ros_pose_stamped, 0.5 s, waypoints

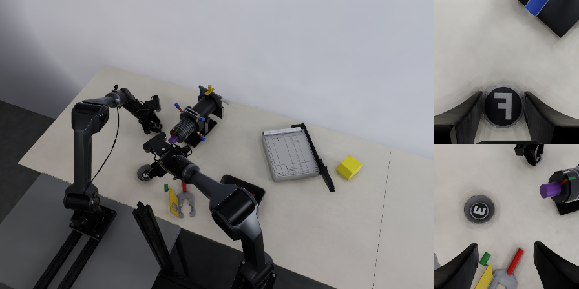R 232 107 178, 35 44 -83, 86 -49 10, 61. L 475 294 13, 24 -42 -88, -87 -49 0, 45. Camera -275 -278 1154, 54 21 -82, 36 -93 0
right_pose: {position: {x: 0.2318, y: 0.1073, z: 0.1781}, orientation: {x: -0.820, y: -0.493, z: -0.272, w: 0.102}}
right_gripper: {position: 0.0609}
left_pose: {position: {x: 0.4745, y: 0.2941, z: 0.0129}, orientation: {x: 0.835, y: -0.490, z: 0.216, w: 0.125}}
left_gripper: {position: 0.0446}

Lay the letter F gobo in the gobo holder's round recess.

right_pose: {position: {x: 0.1968, y: -0.0017, z: 0.3113}, orientation: {x: -0.641, y: -0.434, z: -0.558, w: 0.299}}
right_gripper: {position: 0.0615}
left_pose: {position: {x: 0.4237, y: 0.2521, z: 0.1093}, orientation: {x: 0.881, y: -0.367, z: 0.240, w: 0.178}}
left_gripper: {position: 0.0000}
